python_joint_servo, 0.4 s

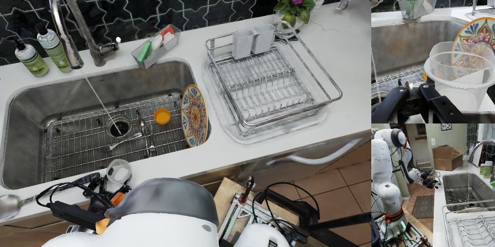R joints 4 11 23 -145 -77 88 -23, 423 -71 39, 23 -96 -13, -97 -23 1, 59. Camera 136 -2 748, 25 -40 -88, -86 -51 -2
arm.servo_j([0.063, 0.201, 0.409, -2.533, -1.340, 1.540, -0.404])
arm.gripper.move(0.059)

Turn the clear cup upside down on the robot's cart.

arm.servo_j([0.063, 0.093, 0.410, -2.575, -1.318, 1.530, 0.034])
arm.gripper.move(0.019)
